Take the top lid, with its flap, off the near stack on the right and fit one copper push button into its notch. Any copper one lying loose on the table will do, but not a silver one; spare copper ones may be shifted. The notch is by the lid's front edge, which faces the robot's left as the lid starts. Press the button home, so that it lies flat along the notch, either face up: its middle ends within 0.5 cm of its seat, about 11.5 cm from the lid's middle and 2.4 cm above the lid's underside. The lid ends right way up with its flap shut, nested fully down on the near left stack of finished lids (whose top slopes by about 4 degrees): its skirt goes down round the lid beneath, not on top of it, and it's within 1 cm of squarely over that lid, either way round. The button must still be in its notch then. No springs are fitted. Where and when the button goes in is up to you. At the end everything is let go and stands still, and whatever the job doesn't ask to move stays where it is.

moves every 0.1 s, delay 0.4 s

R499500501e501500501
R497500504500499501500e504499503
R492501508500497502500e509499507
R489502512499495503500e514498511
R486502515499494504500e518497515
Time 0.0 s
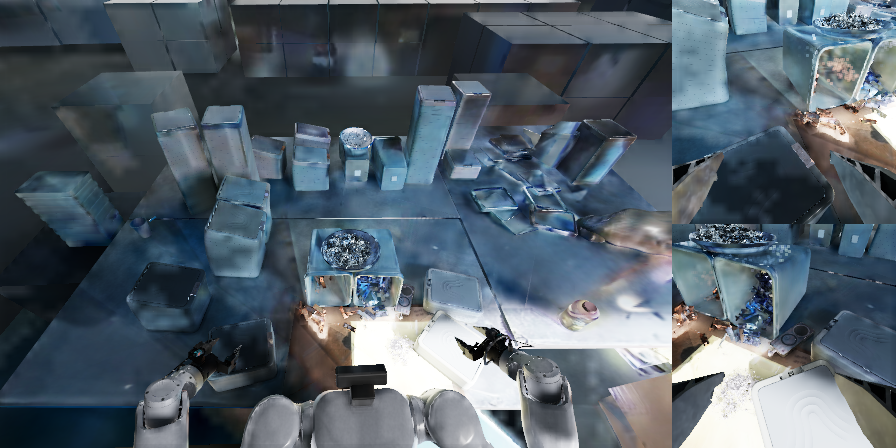C547 R606741346466558574591501541082e604713225 L407740339526556578595500468083e420701217

R482503519499493505500e521497519
R477504521499492506500e524496523
R473504523498490506500e526495528
R470506524497489506500e527493534
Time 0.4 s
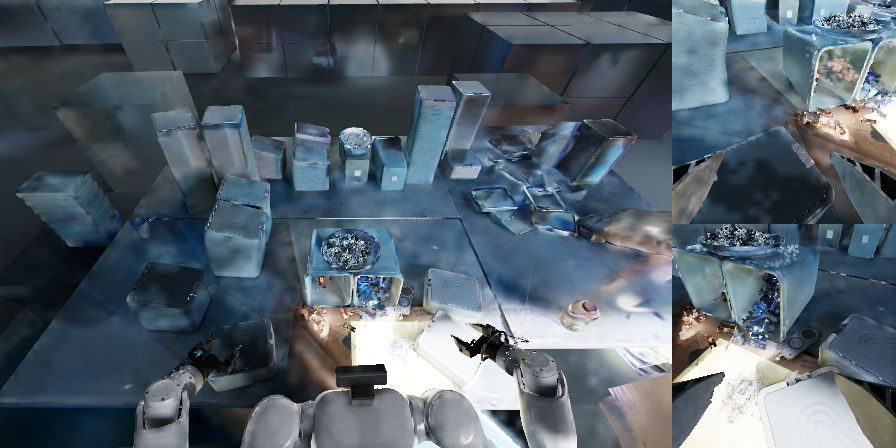C547 R602741349460557572589504546082e608712229 L407740339526556578595500468083e420701217

R467508525496489506500e528492538
R463511524494488506500e527491543
R459512523493488506500e525490548
R457514522492488505500e522488552
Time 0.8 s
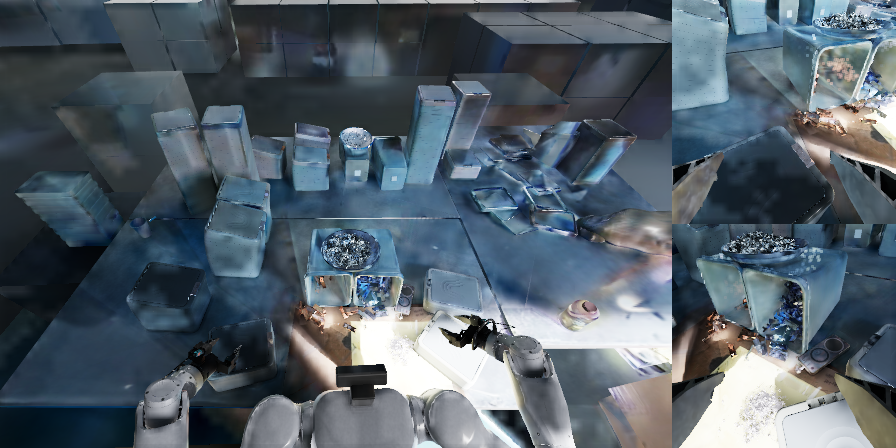C547 R593743357447555565582513556082e617710239 L407740339526556578595500468083e420701217

R455517520491487504500e519486556
R453520518490487502500e515485560
R452523515490487501500e509484562
R452525511489488500500e504483564
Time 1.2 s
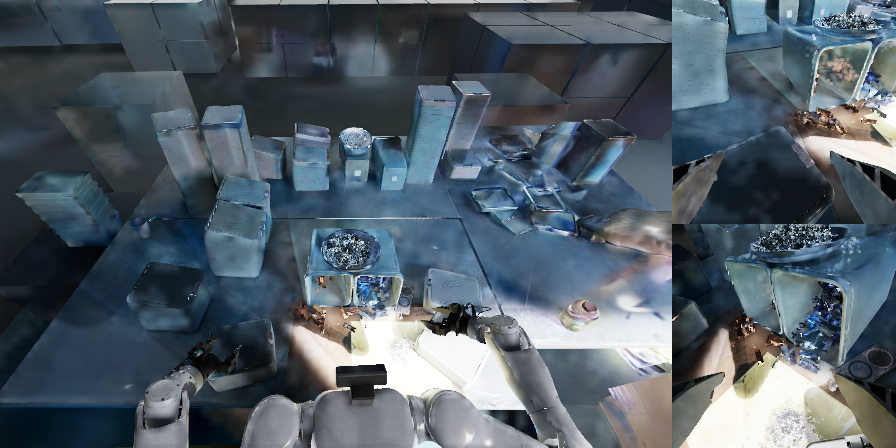C547 R577747366433555551571526565082e626707256 L407740339526556578595500468083e420701217

R454530507487488497500e497483565
R454534502486488496500e491483567
R458532502488489494500e484480566
R461532502490490491500e477480564
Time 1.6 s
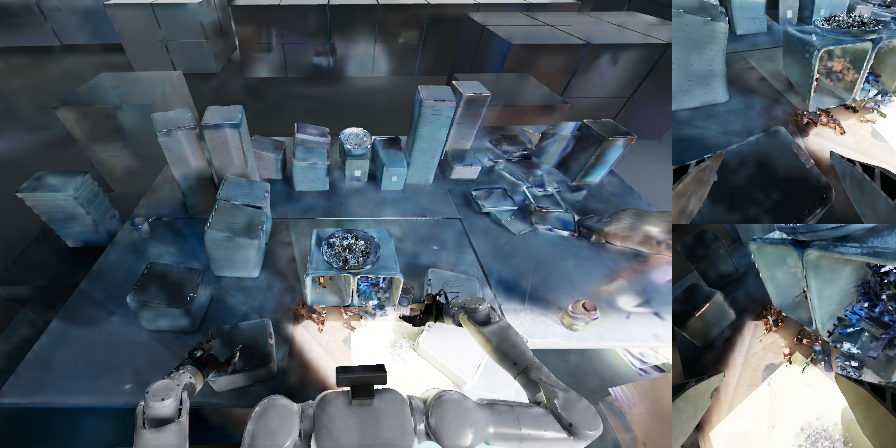C547 R559755372425558531559538572082e630701280 L407740339526556578595500468083e420701217

R464535499490490490500e471481562
R468536497491490489500e465482559
R473537497492491486500e459483555
R477535497494491485500e454483550
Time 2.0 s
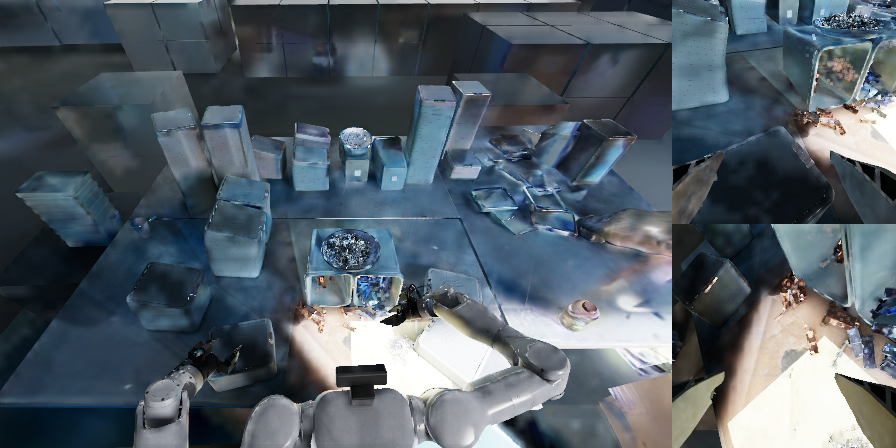C547 R541768372426566509551548571082e625694305 L407740339526556578595500468083e420701217

R481534497495491485500e450484545
R485532499497492484500e447486540
R488530502499492484500e445488534
R490527504500492484500e444490528
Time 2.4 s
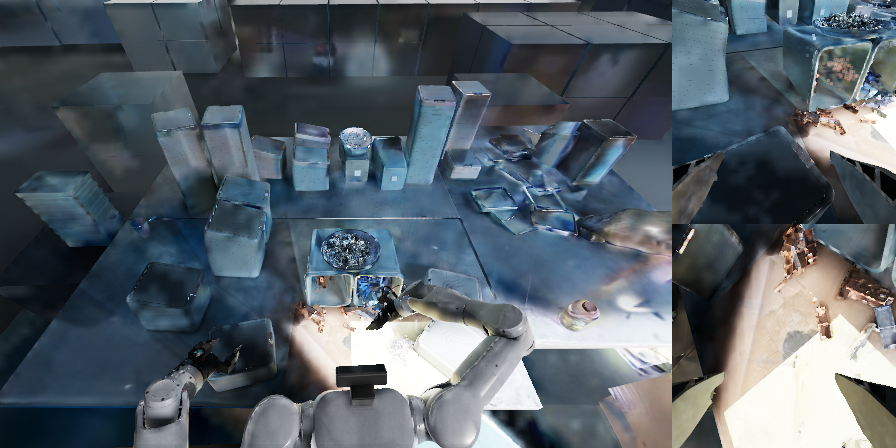C547 R530783371438578492551549571082e610687327 L407740339526556578595500468083e420701217

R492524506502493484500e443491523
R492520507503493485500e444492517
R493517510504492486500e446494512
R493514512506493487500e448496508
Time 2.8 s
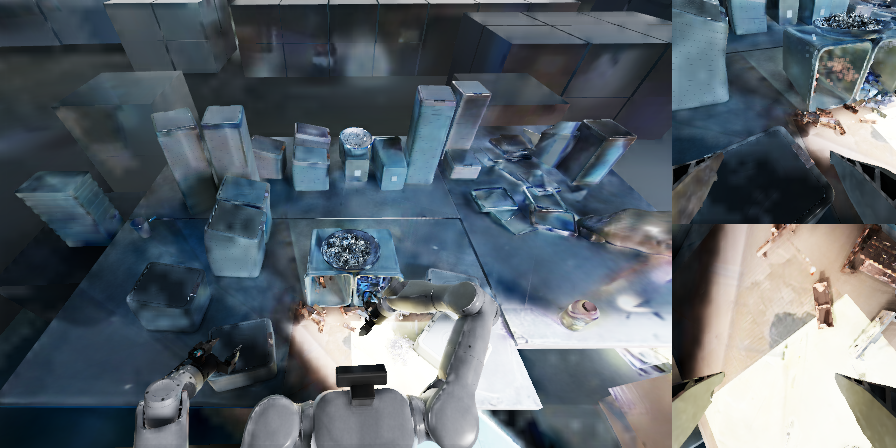C547 R524796371457589484554540574082e589682341 L407740339526556578595500468083e420701217

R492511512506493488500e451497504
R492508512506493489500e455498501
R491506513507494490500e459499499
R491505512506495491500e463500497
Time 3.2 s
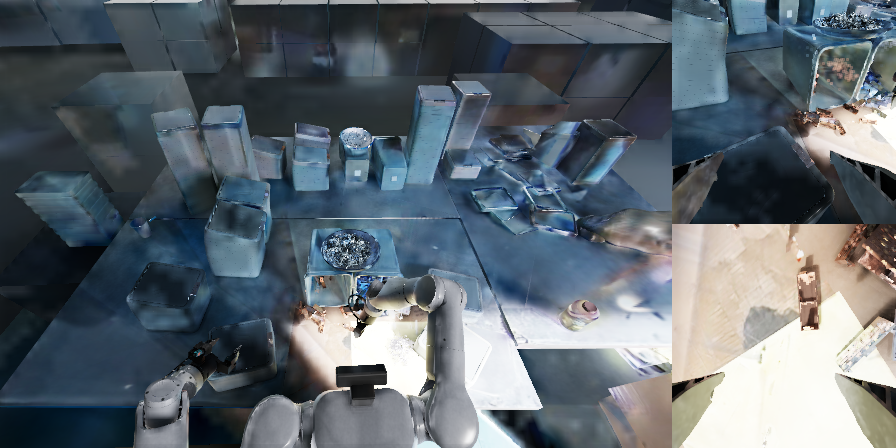C547 R522804374477596485554526580082e568680347 L407740339526556578595500468083e420701217

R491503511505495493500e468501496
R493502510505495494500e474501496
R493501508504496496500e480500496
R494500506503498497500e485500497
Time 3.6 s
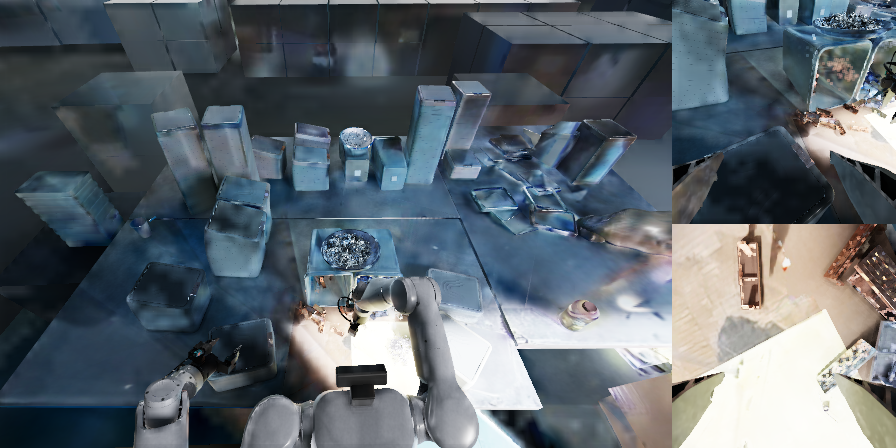C547 R519807378490599492551512585082e552679347 L407740339526556578595500468083e420701217

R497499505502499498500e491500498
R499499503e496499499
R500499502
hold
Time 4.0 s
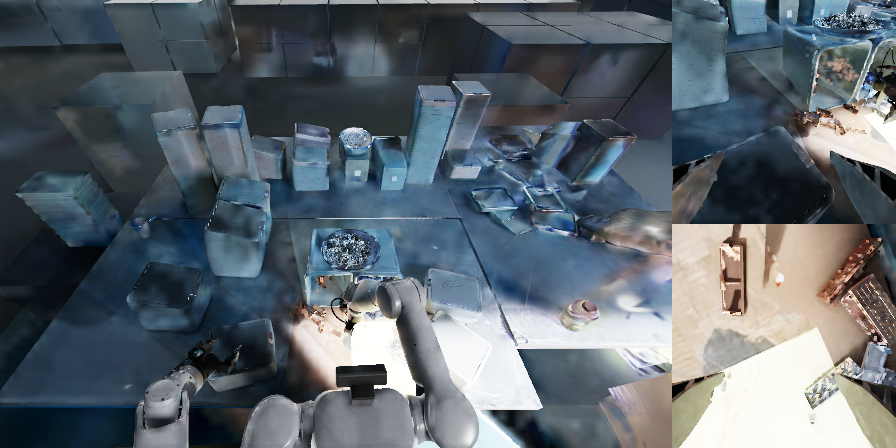C547 R516808381499600498546502589082e541679345 L407740339526556578595500468083e420701217

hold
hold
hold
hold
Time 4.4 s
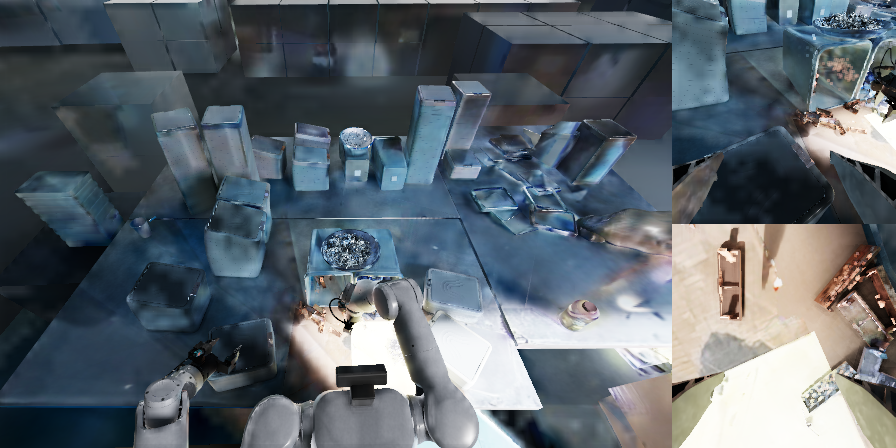C547 R515808382500600499546501589082e539679345 L407740339526556578595500468083e420701217

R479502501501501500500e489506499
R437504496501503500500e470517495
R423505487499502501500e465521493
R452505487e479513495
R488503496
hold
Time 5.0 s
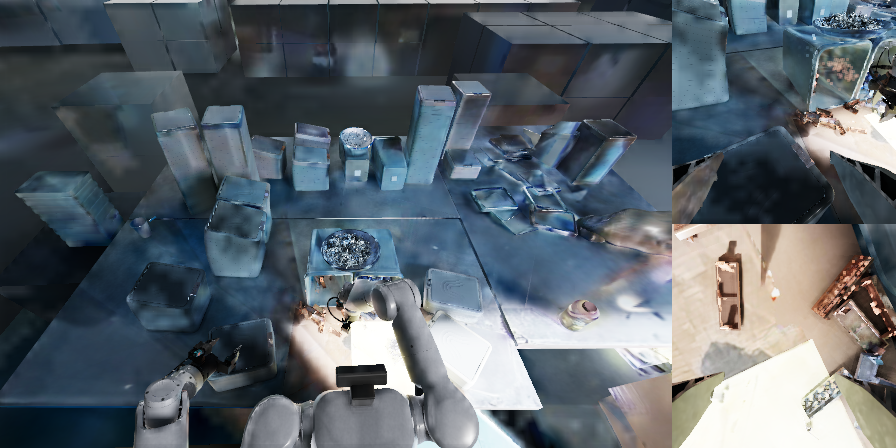C547 R513808383501600500547499588082e538680345 L407740339526556578595500468083e420701217

hold
hold
R501503499500500500460
R501506499500500500460
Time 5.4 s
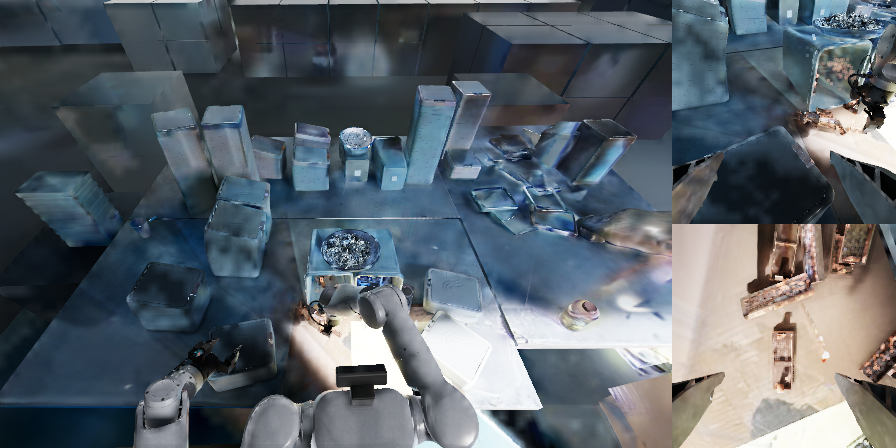C547 R494809379500600500549501587082e529685342 L407740339526556578595500468083e420701217

R501508500500500500462
R502508500500500500481e516512508
R502508500500499500493e519512509
R499507498
R500506499
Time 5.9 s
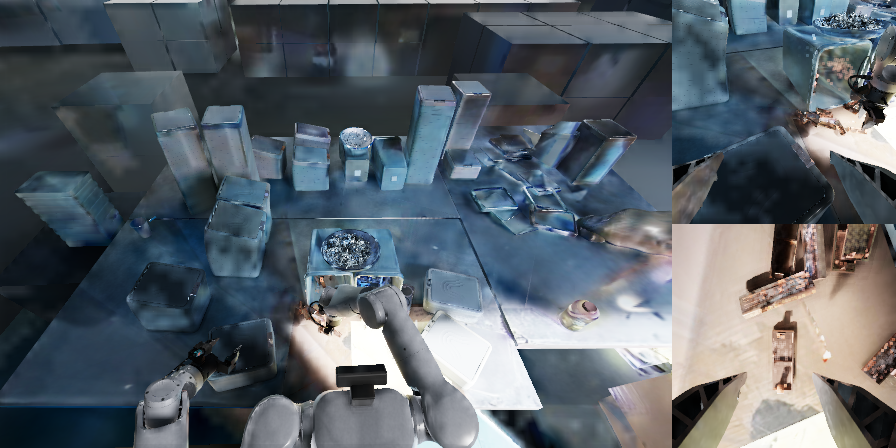C547 R494810379500600499549501587043e530686343 L407740339526556578595500468083e420701217

R500504500
R500504500e510508504
R500505500e512509505
R498505498
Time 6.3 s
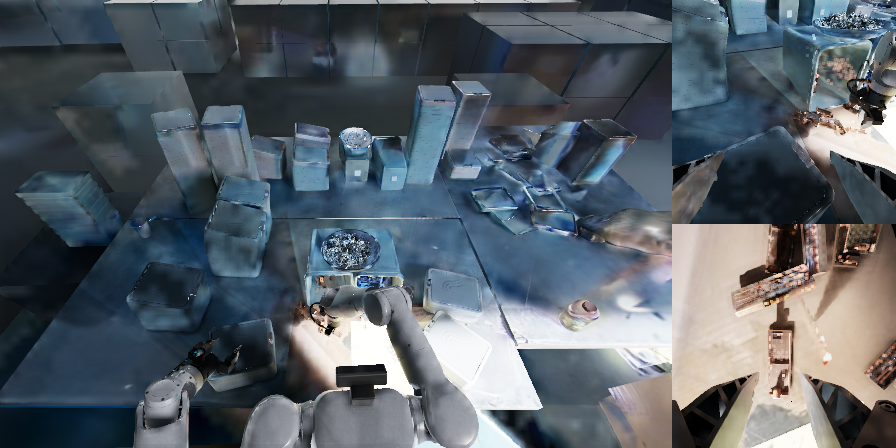C547 R495813379500600500548500588031e534690345 L407740339526556578595500468083e420701217

R499505499
R499504500
R499504500
R500504500
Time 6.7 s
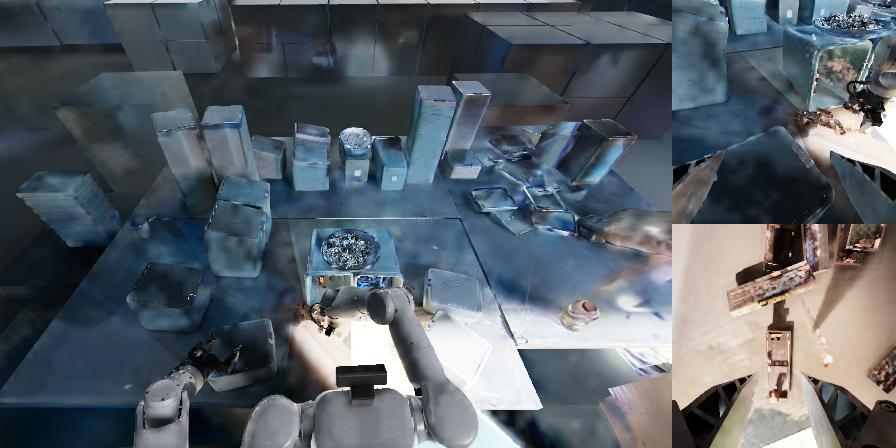C547 R495814379500600500548500588031e536692346 L407740339526556578595500468083e420701217

R500504499e507506502
R499504499e507507502
R499504498
R499503499
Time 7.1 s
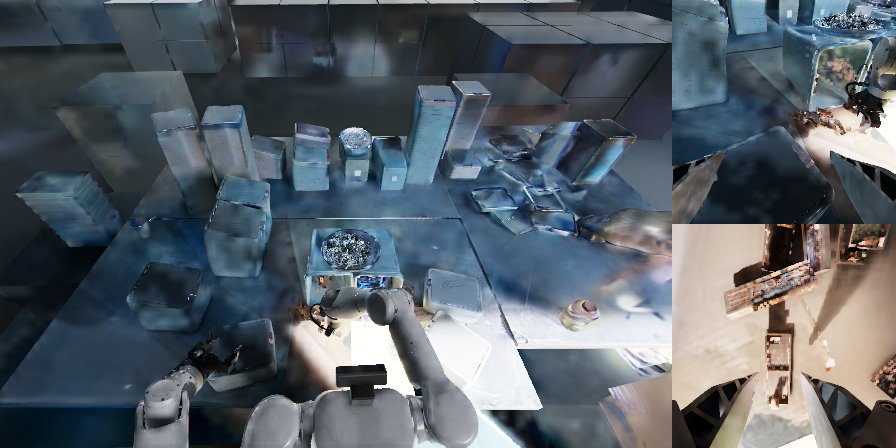C547 R495816379500600500549500587031e537694347 L407740339526556578595500468083e420701217

R499503500
R499504500
R499503499
R499502499
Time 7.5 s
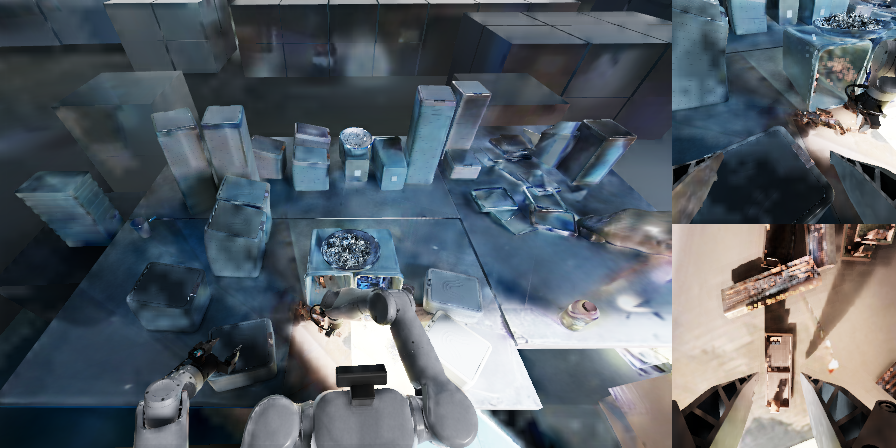C547 R495817379500600499548500588031e538696347 L407740339526556578595500468083e420701217

hold
hold
hold
R499501500501500500494
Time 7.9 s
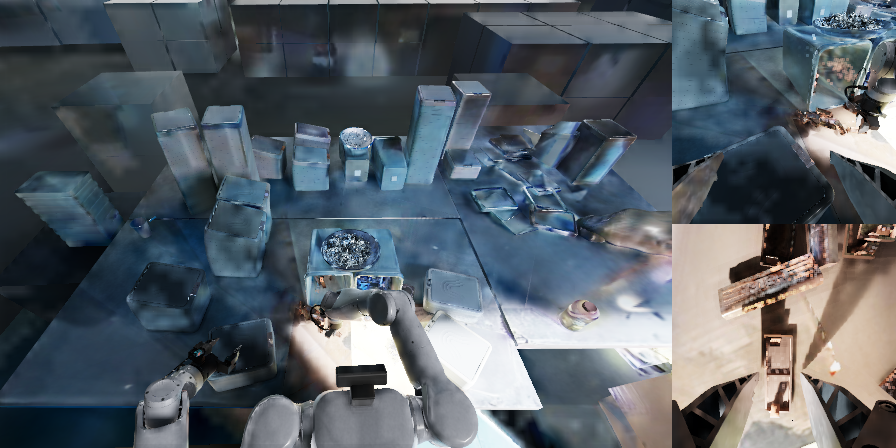C547 R495818379500600499549500587030e538697347 L407740339526556578595500468083e420701217

R500500500500500500494
R500500498499500500488
R500500499500500500488
R500500500500500500489
R500500500500500500491
R500500499500500500494
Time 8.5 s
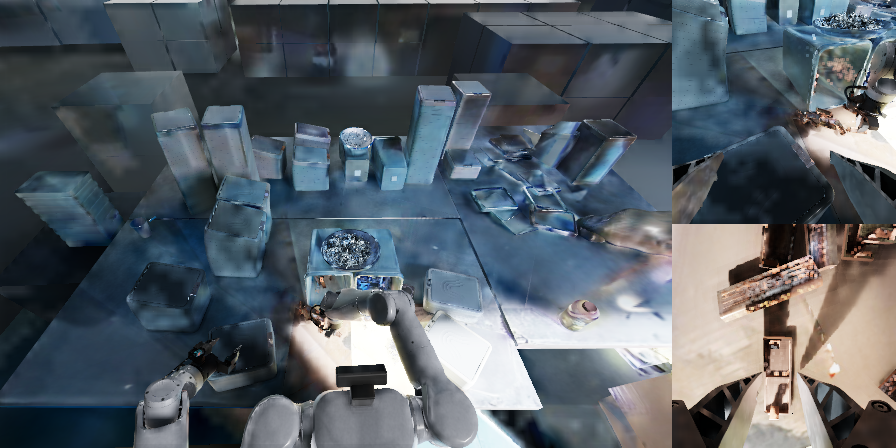C547 R495819379500600500549500587023e538697347 L407740339526556578595500468083e420701217

R500500499500500500494
R500494499500500500504
R500488499
R499484501
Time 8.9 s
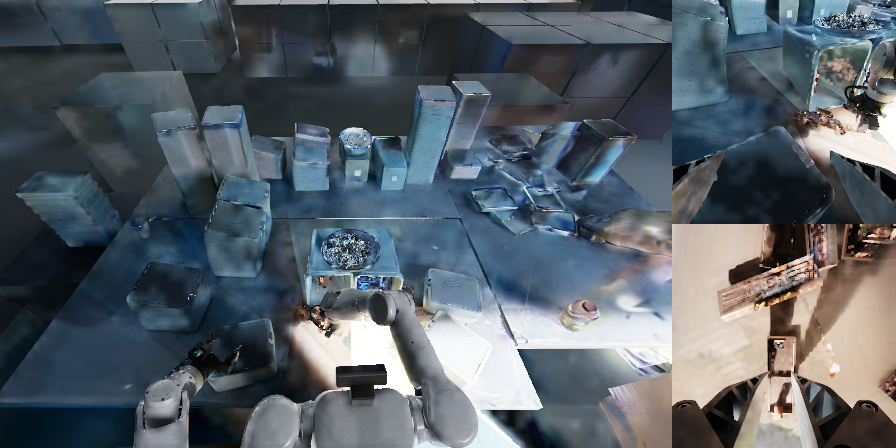C547 R495819379500600500549500587017e538697347 L407740339526556578595500468083e420701217

R500486501
R500486501
R500485500
R499484501
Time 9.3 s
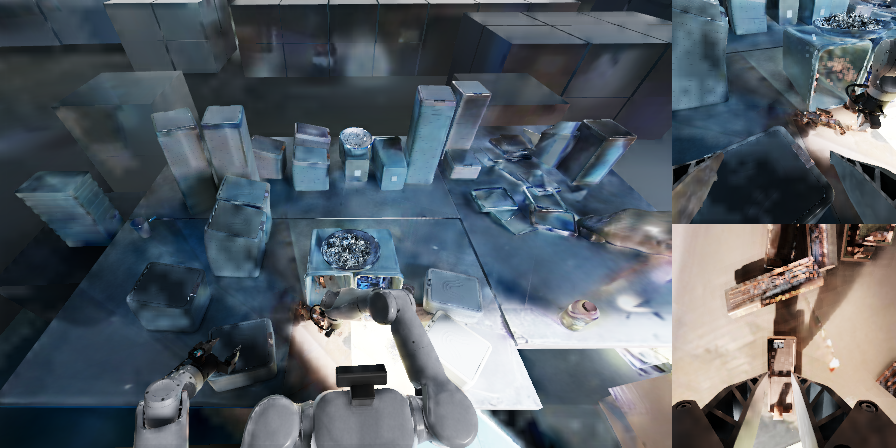C547 R495816379500600500548500588017e538695347 L407740339526556578595500468083e420701217

R500486500
R500492500
R500497500
hold
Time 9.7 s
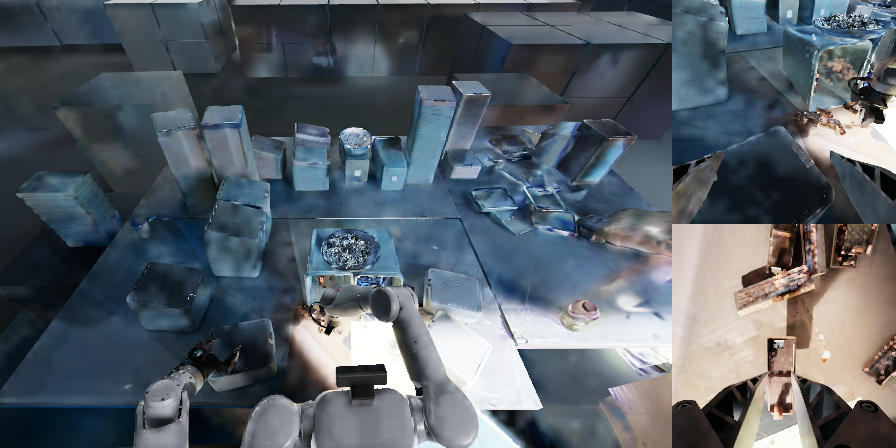C547 R495811379500600500548500587017e539690347 L407740339526556578595500468083e420701217

hold
Re501499500
R499499501500499502500e503500501
R498499502500498503500e507501502
